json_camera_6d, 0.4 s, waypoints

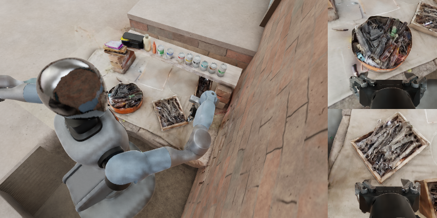R 177 52 1341, -28 38 88, 34 -82 46, 87. L -423 -54 1356, 37 29 88, 66 58 -47, 104. Camera 1273, 0 -51 -86
{"right": {"position": [0.177, 0.052, 1.341], "rotation": [-0.896, -0.433, -0.100, 0.344, -0.818, 0.461], "gripper": 0.087}, "left": {"position": [-0.423, -0.054, 1.356], "rotation": [0.647, -0.762, -0.026, 0.664, 0.581, -0.471], "gripper": 0.104}}

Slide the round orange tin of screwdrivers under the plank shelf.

{"right": {"position": [0.177, 0.053, 1.341], "rotation": [-0.895, -0.434, -0.099, 0.346, -0.818, 0.460], "gripper": 0.086}, "left": {"position": [-0.428, -0.025, 1.402], "rotation": [0.650, -0.759, -0.034, 0.660, 0.586, -0.470], "gripper": 0.104}}
